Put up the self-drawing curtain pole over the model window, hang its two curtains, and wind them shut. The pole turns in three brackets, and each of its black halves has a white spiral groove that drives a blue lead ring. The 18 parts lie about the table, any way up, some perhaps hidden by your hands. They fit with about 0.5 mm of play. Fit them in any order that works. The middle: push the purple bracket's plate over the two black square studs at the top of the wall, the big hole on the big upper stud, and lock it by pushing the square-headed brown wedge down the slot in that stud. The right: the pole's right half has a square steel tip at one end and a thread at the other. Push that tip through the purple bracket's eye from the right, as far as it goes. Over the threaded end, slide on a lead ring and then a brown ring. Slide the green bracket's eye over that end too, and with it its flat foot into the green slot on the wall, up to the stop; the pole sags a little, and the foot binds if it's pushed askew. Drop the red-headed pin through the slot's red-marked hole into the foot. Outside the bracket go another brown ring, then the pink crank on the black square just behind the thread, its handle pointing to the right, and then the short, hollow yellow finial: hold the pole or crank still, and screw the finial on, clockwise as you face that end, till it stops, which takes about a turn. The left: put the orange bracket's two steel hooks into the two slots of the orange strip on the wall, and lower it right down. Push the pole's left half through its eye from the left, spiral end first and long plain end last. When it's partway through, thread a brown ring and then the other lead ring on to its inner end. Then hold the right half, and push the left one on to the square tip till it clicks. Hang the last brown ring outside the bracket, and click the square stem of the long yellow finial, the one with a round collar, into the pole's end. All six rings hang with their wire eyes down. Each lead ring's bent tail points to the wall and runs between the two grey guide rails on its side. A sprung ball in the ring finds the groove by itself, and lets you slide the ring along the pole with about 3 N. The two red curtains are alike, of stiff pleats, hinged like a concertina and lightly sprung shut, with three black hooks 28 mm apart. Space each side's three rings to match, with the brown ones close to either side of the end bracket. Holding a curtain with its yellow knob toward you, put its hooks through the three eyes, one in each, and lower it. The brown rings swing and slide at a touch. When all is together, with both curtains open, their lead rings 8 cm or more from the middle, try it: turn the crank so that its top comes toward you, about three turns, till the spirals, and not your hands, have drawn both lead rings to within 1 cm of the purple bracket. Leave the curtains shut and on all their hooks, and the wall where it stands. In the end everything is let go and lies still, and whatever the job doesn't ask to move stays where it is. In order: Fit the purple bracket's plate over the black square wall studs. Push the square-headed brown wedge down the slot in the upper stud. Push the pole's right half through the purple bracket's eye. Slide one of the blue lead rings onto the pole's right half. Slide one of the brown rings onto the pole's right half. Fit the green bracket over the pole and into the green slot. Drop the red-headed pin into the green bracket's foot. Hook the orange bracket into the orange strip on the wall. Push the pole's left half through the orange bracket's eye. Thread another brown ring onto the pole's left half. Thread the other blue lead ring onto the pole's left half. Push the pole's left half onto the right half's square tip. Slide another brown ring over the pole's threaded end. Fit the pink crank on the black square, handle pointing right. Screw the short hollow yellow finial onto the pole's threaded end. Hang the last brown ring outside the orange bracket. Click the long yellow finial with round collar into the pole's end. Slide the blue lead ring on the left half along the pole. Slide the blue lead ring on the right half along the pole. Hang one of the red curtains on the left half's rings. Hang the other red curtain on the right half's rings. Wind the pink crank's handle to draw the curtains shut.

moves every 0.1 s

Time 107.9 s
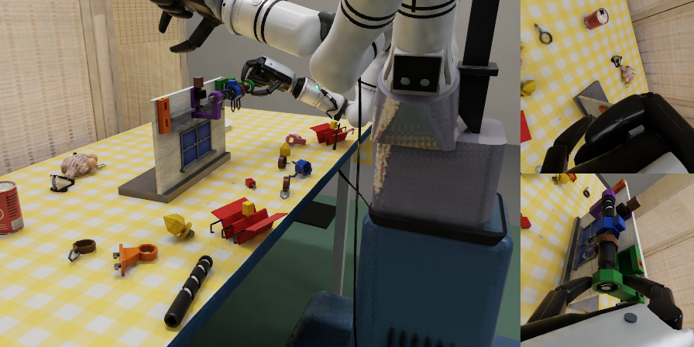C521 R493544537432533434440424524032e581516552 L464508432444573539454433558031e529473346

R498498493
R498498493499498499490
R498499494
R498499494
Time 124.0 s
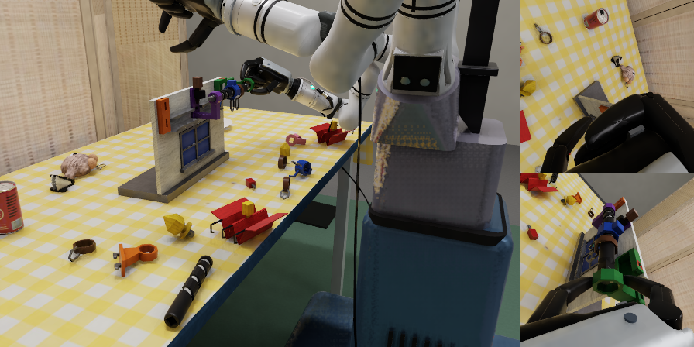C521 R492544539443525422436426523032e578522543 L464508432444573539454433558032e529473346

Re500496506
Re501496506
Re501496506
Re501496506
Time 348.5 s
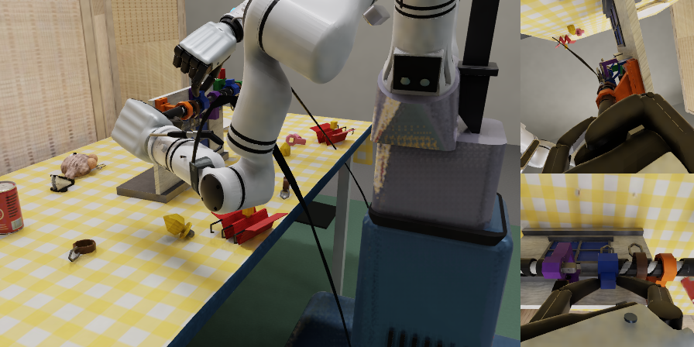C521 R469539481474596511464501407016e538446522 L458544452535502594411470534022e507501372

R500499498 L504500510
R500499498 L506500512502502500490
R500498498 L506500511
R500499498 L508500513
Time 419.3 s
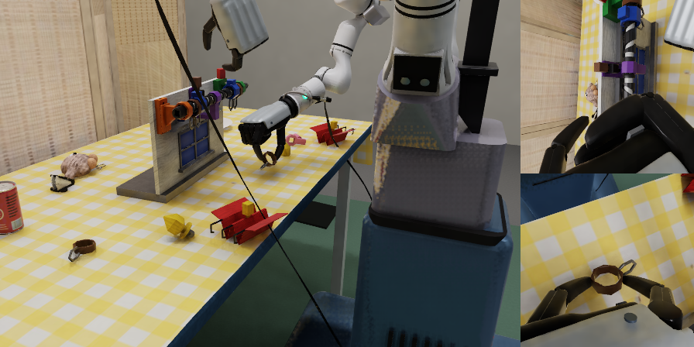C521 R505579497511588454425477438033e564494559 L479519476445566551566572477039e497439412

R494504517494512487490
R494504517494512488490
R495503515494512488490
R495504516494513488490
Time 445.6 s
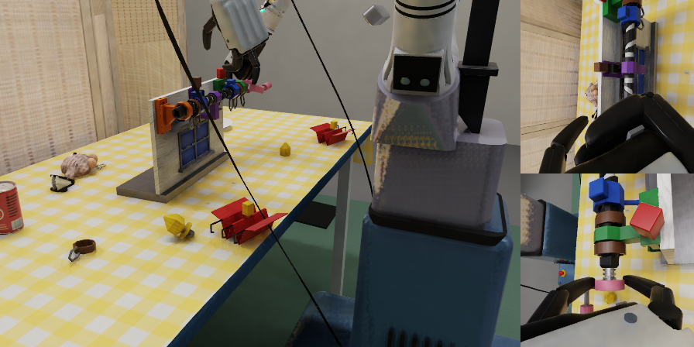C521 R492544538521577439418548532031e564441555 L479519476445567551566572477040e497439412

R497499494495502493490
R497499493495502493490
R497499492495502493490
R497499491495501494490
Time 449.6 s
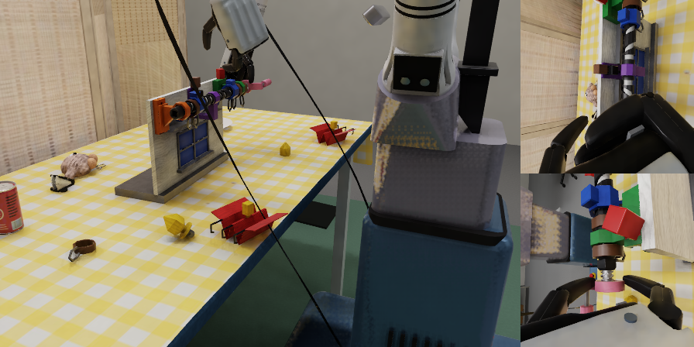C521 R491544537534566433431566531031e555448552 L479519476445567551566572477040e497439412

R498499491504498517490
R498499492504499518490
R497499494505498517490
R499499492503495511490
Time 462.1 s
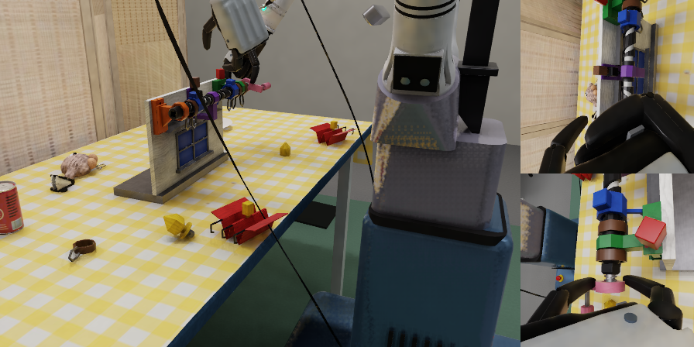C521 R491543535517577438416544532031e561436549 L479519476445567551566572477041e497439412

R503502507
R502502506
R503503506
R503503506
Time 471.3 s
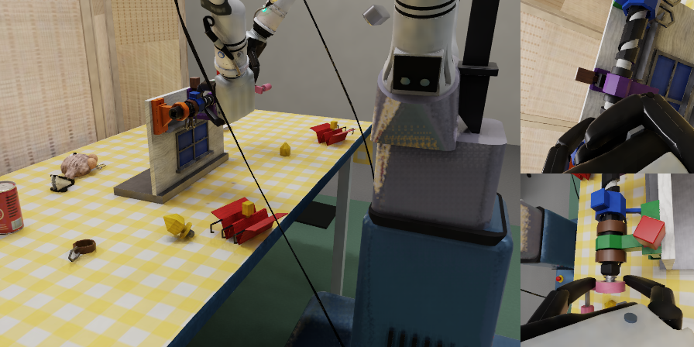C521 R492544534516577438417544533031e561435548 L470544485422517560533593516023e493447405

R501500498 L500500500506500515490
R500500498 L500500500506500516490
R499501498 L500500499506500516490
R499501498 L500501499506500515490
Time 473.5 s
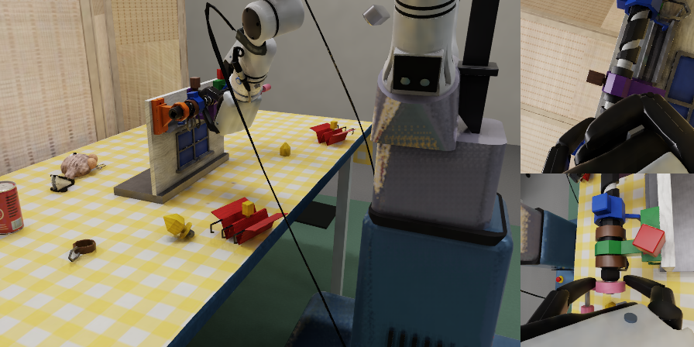C521 R491544533516577439417544534031e560435548 L470544485420489559508596528023e495449422

R500501496 L500501500492501485490
R500501495 L500501500493501486490
R500501495 L500501500493501487490
R500501495 L500501500494501488490
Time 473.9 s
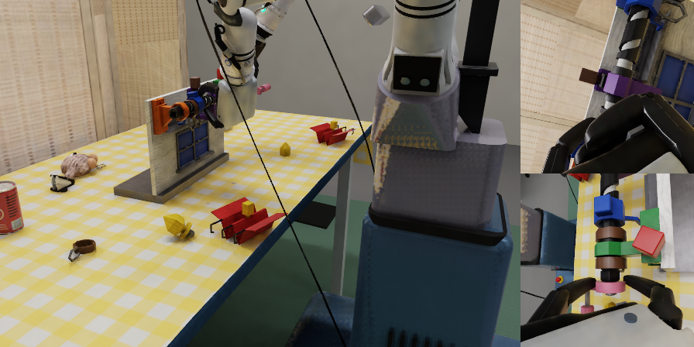C521 R491544533516578439417544534031e560435548 L470544485421511560528594519023e494444409

R500501495 L500501500494501488490
R500501494 L500501500494500486490
R499501494 L500501500495499486490
R500501495 L500501500495499486490
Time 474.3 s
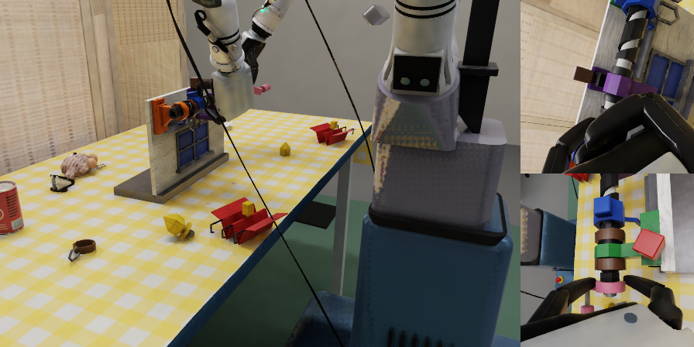C521 R491544532516578439417544534031e559435547 L470544485425530559544589511023e492451399

R500500495 L500502500495499486490
R500500495 L500501500499499497490
R500501495 L500501501504499508490
R500501495 L500501501503500507490
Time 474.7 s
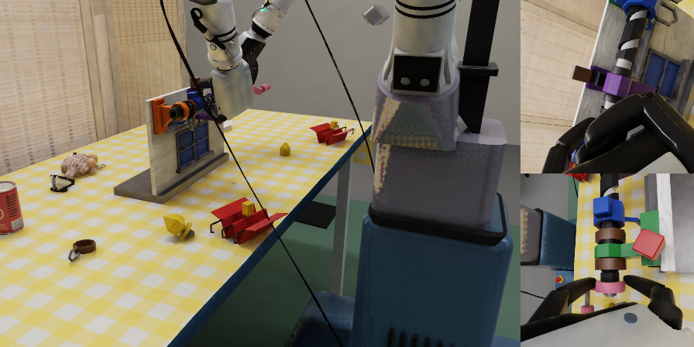C521 R491544532516578439417544535031e559435547 L470544485425532558546588511023e491452399

R500501495
R500501495
R500501495
R500501495
R500501495
R500501495
R500501495
R500501495
R500501495
R500501495
R500501495
R500501495
R500501495
R500501495
R500501495
R500501495
R500501495
R500501495
R500501495
R500501495
R500501495
R500501495
R500501495
R500501495
R500501495
R500501495
R500501495
R500501495
R500501495
R500500495
R500501495
R499501495
R499501495
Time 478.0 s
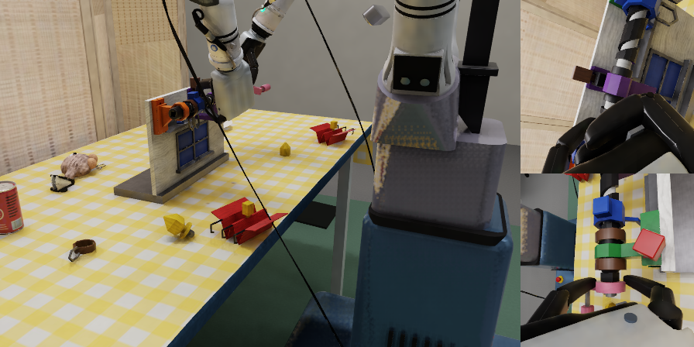C521 R491544532516578439417544535031e559435547 L470544485425531558545589511023e492451399

R500501495
R500500495
R500500495
R499501495
R500501495 L500501500503500507490
R500501496 L500501500506500515490
R500501495 L500500500508500518490
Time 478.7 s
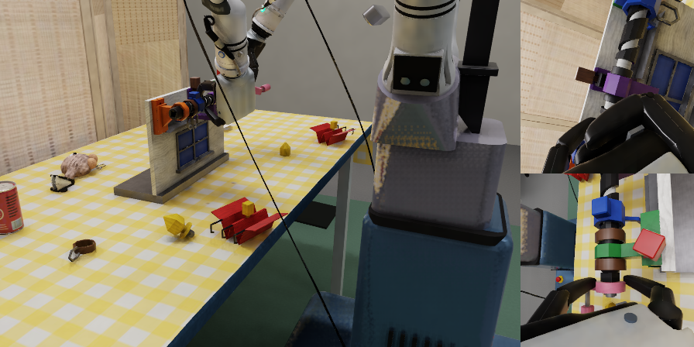C521 R491544532516578439417544534031e559435547 L470544485421517559532593517023e493448404

R500501495 L500500500508500518490
R500501495 L500500500506501516490
R500501495 L500501500505500514490
R500500495 L500501501505499512490
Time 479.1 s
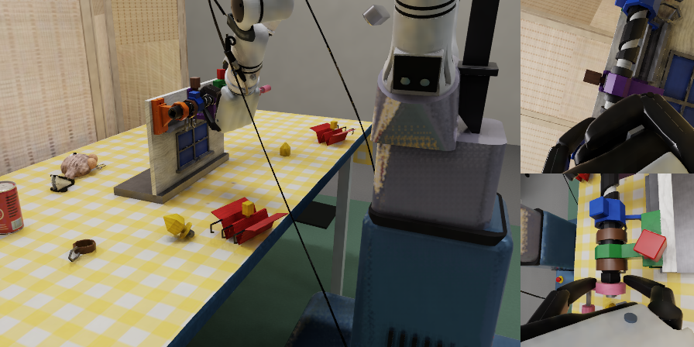C521 R492545531517577439417545534021e559435547 L470544485421493560511596525023e497445424

R499500496 L500501500504499511490
R493495502500500502493 L501501500504500511490
R493495502500500502493 L501501500505500511490
R493495502500500502493 L501501500505500510490
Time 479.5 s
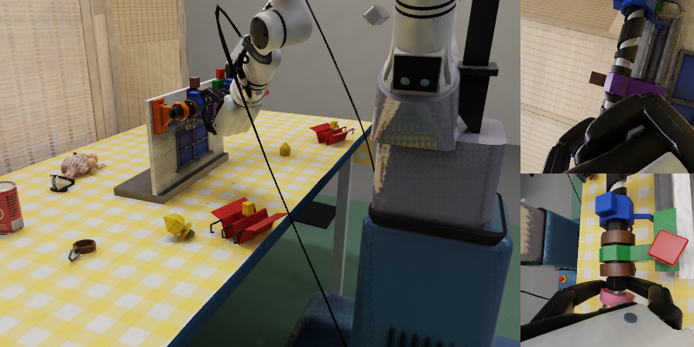C521 R493545530519577439418546533011e559436547 L470544485423476560495595531023e496454431

R493495502 L501501500505499510490
R494495501 L501501500503499506490
R494495501 Le498506498
R494495502 Le498501496
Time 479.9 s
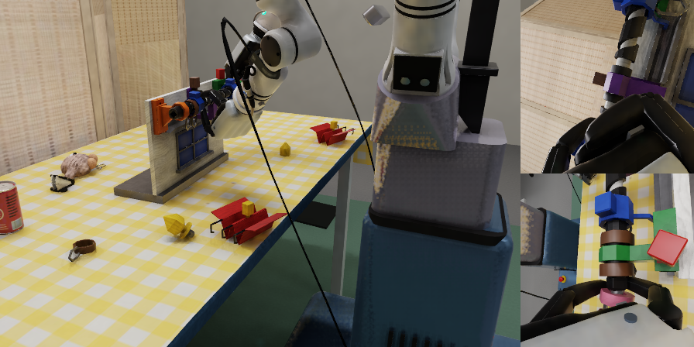C521 R493546530519577439418546533011e559436547 L470544485425469558488593534023e495460433

R494495501
R494495501
R494495502
R494495501
R494495501
R494495501
R494495502
R494495501
R494495501
R494495501
R496496501 L500501500500501500514
R497498500 L500501500500501500508
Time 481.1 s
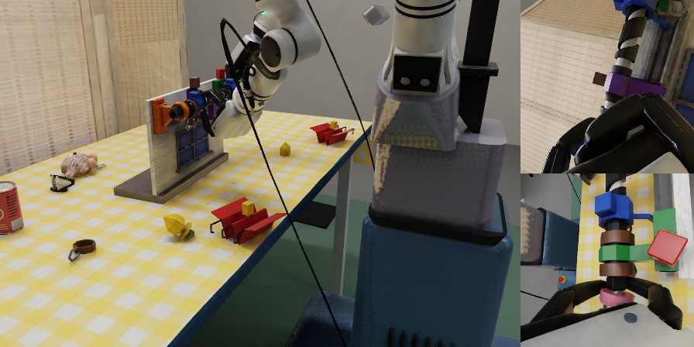C521 R493546530518577439418546533011e559436547 L470544485425469558488593535023e495460432

R499499500500500500493 L501501499500500500515
R500500499 L502501499499500500512
L501500499497500493507
L497497500495499486500
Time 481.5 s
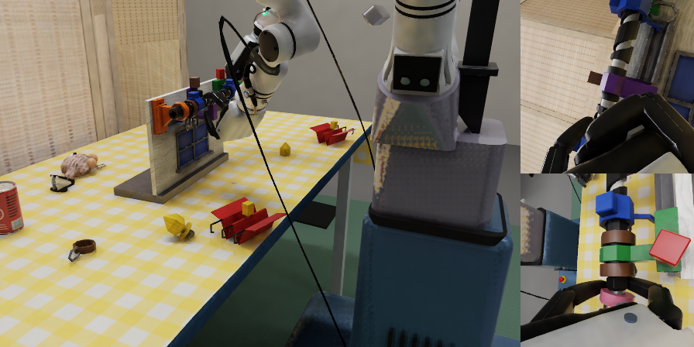C521 R493546530519577439418546533010e559436547 L472545485422478559497595532030e495456430

L495495501493500485500
L494495500492500485500
L493495500493500485500
L493495500493501485500e493489444
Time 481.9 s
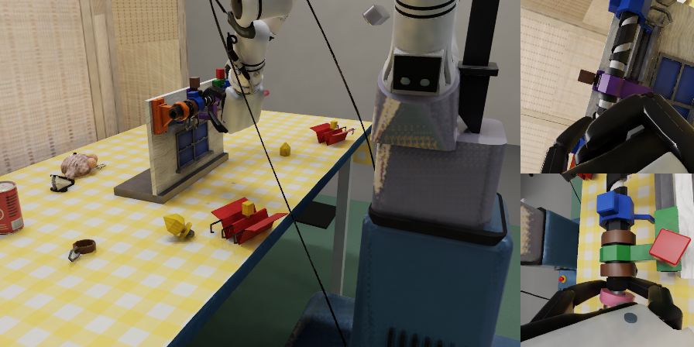C521 R493546530519577439418546533010e559436547 L473545485420505560523595522031e496444418

L492495500493500485500
L490496499492500486500
L489497498493499485500
L495499497493497481500
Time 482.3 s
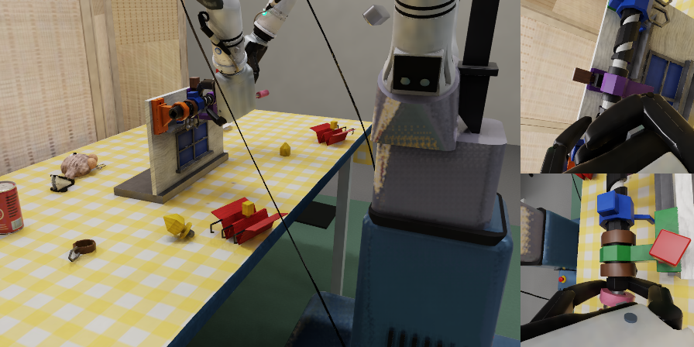C521 R493546530518577439418546533010e559436547 L471544485425529560543590510031e491454397

L498500499493497481500
L498499501494498482500
L499499502497499489500
L499499502499499496500
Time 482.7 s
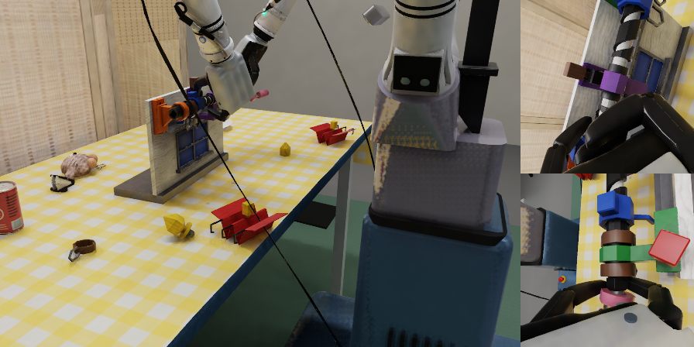C521 R493546530518577439418546533010e559436547 L471544484432548556560580505031e490459400

L499499501
L498498502
L497498502
L497498502
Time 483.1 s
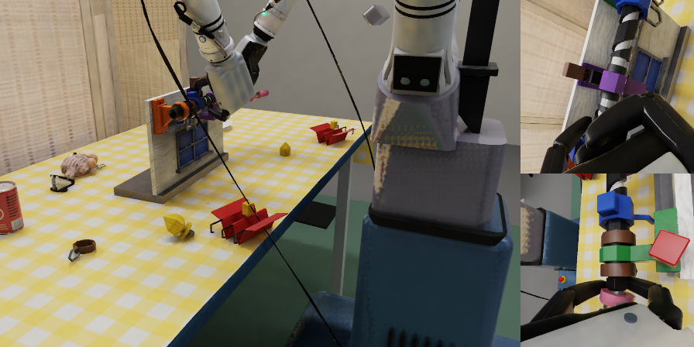C521 R493546530518577439418546533010e559436547 L471544484432548556560580504031e490458400

L498499502
L498499502
L498499501
L497498501
L497498501
L497499501
L497498501
R501500499500499500514 L507493500499492504500
R502501499500499500508 L517487498496486507500
R501500500500499500513 L524482498497487509500
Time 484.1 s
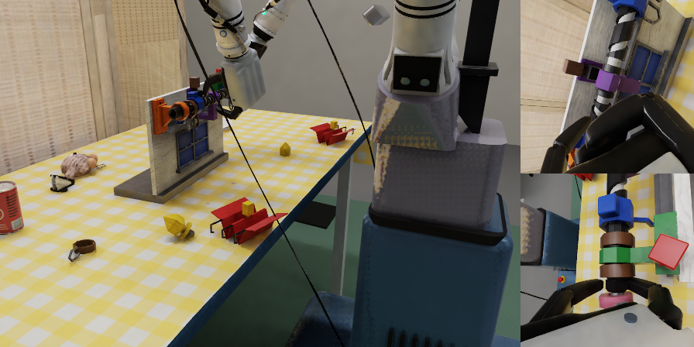C521 R492546530518577439417546532015e559436547 L477542483423548542556582509031e493449403

R502499502500500499512 L520479498498486510500
R501499503500501499520 L521478495500486509500
R501498503500501500517 L521477494503487508500
R501499504500500500521 L516480493507488506500
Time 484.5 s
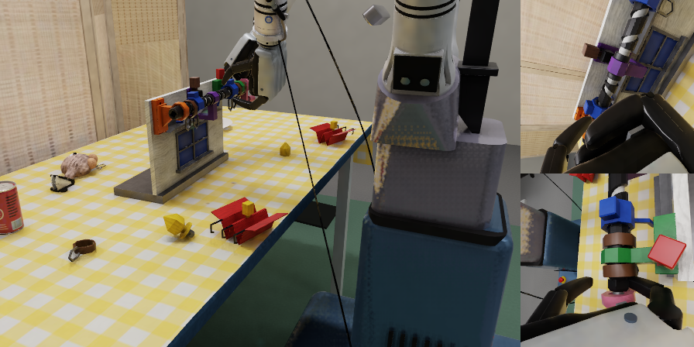C521 R492545530518576438417546532035e559435547 L486536478411541520545587521031e506428414

R502500504501500499516 L511482495510489504500
R501501503500501499508 L501485496513492500500e539479528
R501501503501500500505 L491487495516492497500
R501502502 L484490491516491494500
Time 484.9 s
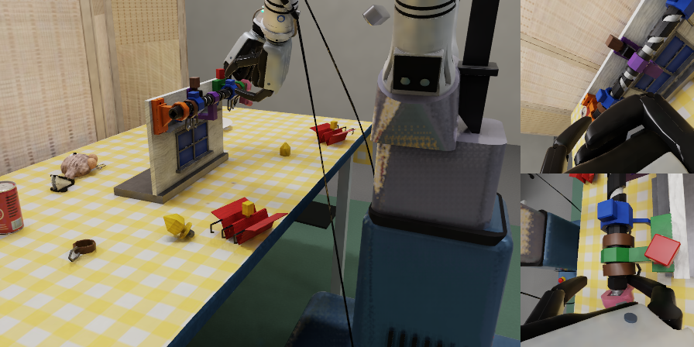C521 R492544531518576438417545532044e559435547 L486532474410540516543580541031e517420421

R504503502 L482490491516492492500
R502499502 L480489491517494491500e474512450
R501495503 L479488491517495492500e480513455
R498490504 L479487489516496492500
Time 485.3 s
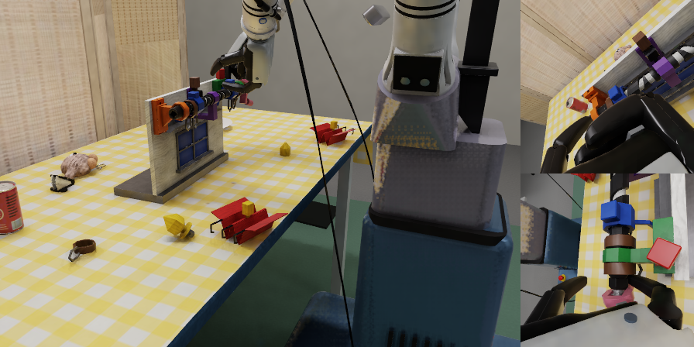C521 R492542531519577439417545531045e560434547 L480529470415549518549562561031e508424405

R496487504 L482487489516496491500
R494481505 L482486487516497492500
R493476506 L482485486516497490500
R497486505499503499500 L483484485514498490500
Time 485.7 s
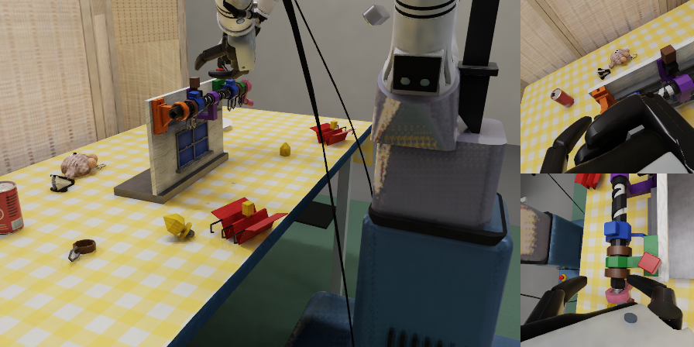C521 R488534531518577439416545531045e563433548 L473524465422557526554540574031e504429397

R503499504500502498500 L485485486511499492500
R506505504 L489488488508500493500
R505504504 L491490491506500494500
R505504504 L493490493505500496500
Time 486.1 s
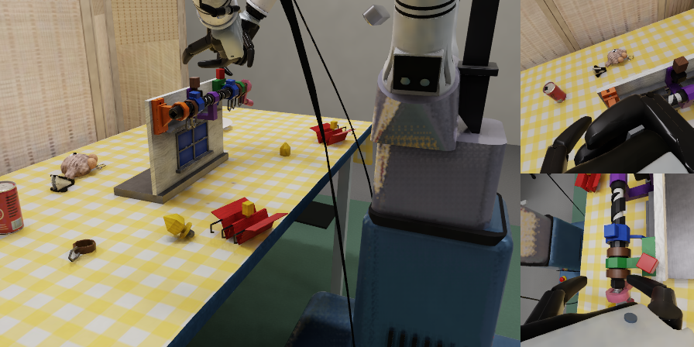C521 R488533531518577438416545531045e563433549 L469520460428562531557526578031e502432394

R505505504 L494491494505500497500
R505505504 L495493494504500497500
R506505504 L495494495503500497500
R506505504 L495494495503500497500
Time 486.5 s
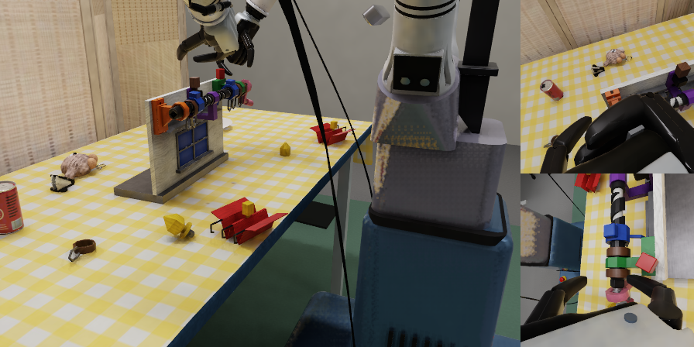C521 R488533532518577438416545532045e563433549 L468518458431564534558519579031e501434392

R506505503 L495493495503500497500
R506505503 L496494496503500498500
R505505503 L498496498
R505504504 L499498500
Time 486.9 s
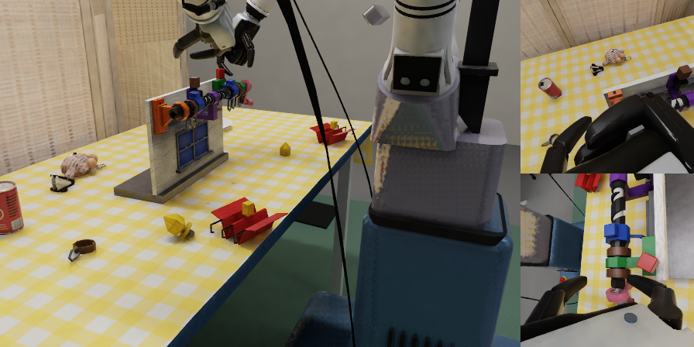C521 R488533532518577438416545532046e563433549 L467517456433565536558516580031e501435392

R505504504 L499498501
R505504503 L499497500
R505504504 L499497500
R505504504 L499497500
R505504504 L498497500
R505505504 L498497500
R505505504 L499497500
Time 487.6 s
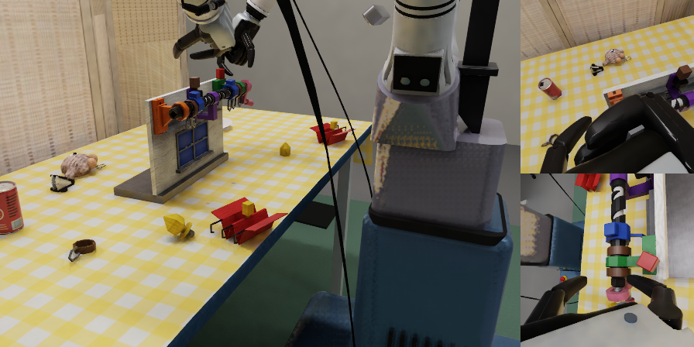C521 R488533532518577438417545532046e563433549 L467517457433565536558516580031e501436392

R504504503 L499497500
R504504503 L499497500
R504504503 L499497500
R503503501 L499497500
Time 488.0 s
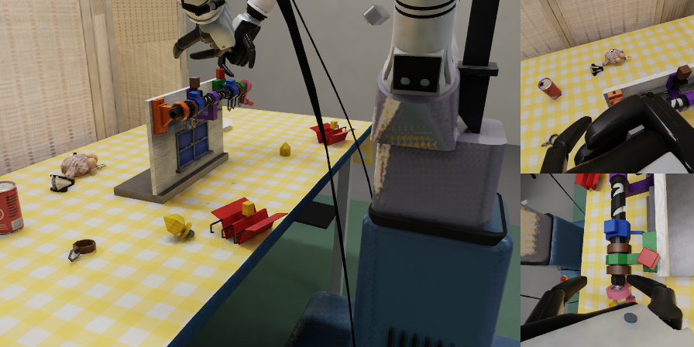C521 R488534532518577439417546532046e563433549 L467517457433565536558516580031e501436392

R502501500 L499497500
hold
hold
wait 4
R502501501495500506500
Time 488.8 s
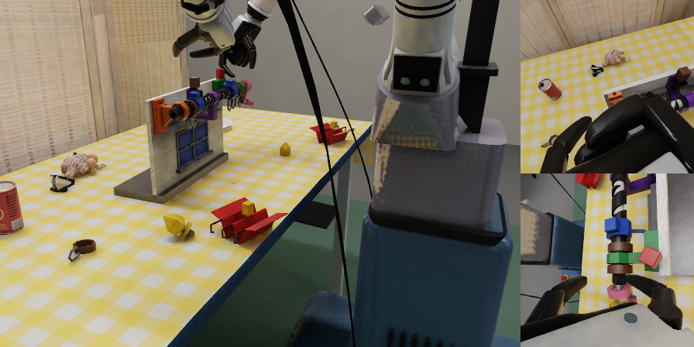C521 R489534532517576437416545531046e564433549 L467516457433565536558515580032e501435392

R505502502490499512500
R507502508489499513500
R505499510489499514500
R505500513489500516500
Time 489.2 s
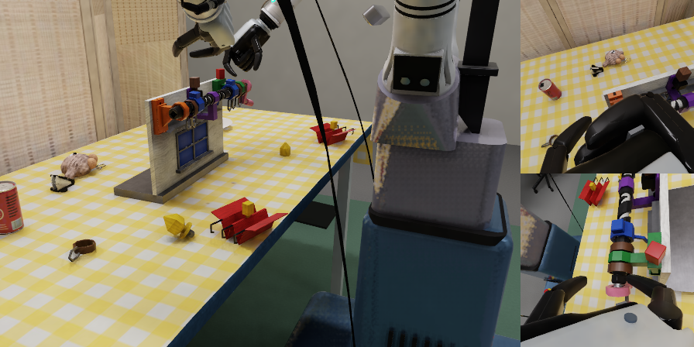C521 R491535535505568427408532524046e571436556 L467516457433565536558515580032e501435392

R506502515490501516500
R505504514491504515500
R504506510494503514500
R503504506495504511500
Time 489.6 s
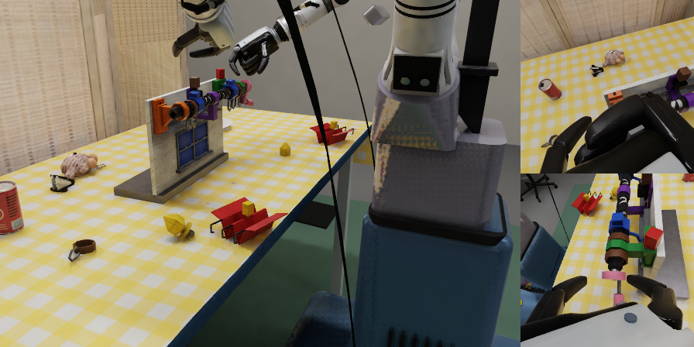C521 R493536540489560421404515524046e575444563 L467516457433565536558515580032e501435392

R502504504497504510500
R502504504497506510500
R503506504497507510500
R501504502497504506500e507518508
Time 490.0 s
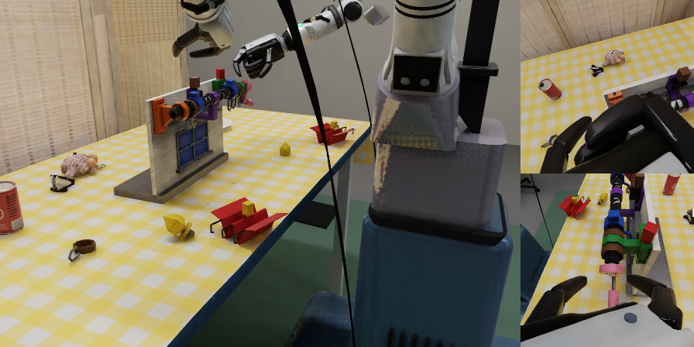C521 R494538542476556420405503531046e577453567 L467516457433565536558515580032e501435392

R502504501498506508500e508524509
R501504502500509513500
R502504500497507509500
R500499500498503504500
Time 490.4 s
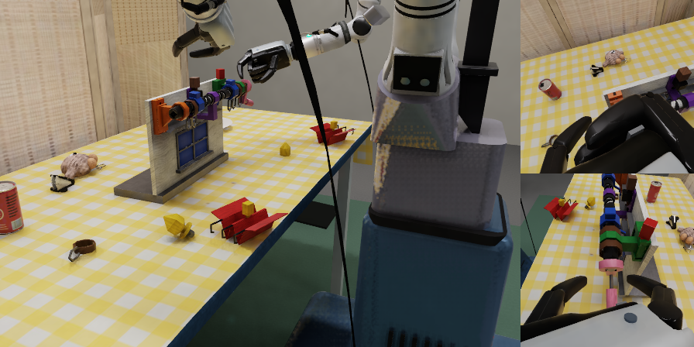C521 R495540542463551423408492538046e580462570 L467516457433565536558515580032e501435392

R499498501
hold
hold
hold
R496503495
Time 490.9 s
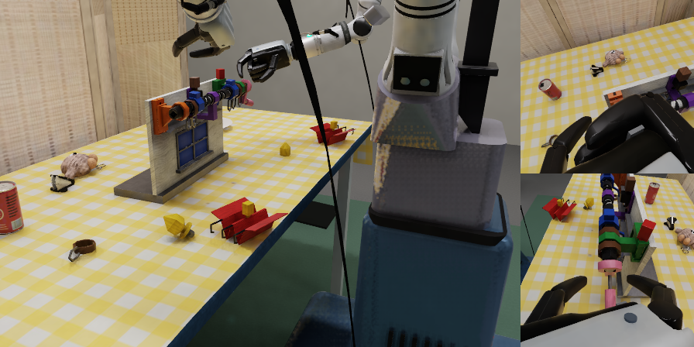C521 R495540542462551423408491539046e580463570 L467516457433565536558515580032e501435392

R493506490
R494504490
R495503493
R495503493
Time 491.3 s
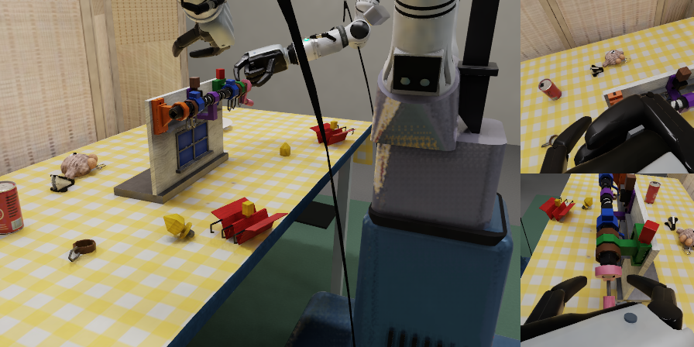C521 R493542539462551423408491539046e577466570 L467516457433565536558515580032e501435392

R495503493
R495502494
R496503495
R496503495
